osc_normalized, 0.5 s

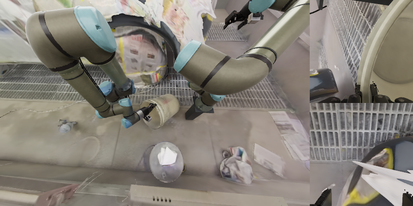R 378 -458 826, 48 0 -88, 0 100 0, 88. L -34 38 423, 65 -60 -47, -32 35 -88, 12. Camera -352 5 1147, 43 4 -90, 5 -100 -2

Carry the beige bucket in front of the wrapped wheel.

[0.000, 0.000, 0.000, 0.000, 0.000, 0.000, -1.00, -0.105, 0.115, -0.076, -0.072, -0.064, 0.000, 0.99]
